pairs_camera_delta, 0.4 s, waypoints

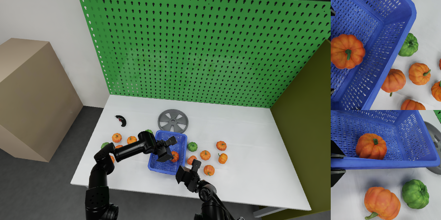R 130 421 1189, -21 -8 97, 89 40 23, 15. L 39 318 1226, 47 42 77, 34 72 -60, 95. Camera 1280, 3 -64 -76

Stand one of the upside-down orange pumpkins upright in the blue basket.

R: position x=+0 y=+0 z=+0 grip=+40 | L: position x=-5 y=-7 z=-2 rotation rx=-0.6 ry=-0.8 rz=-1.6 grip=+5
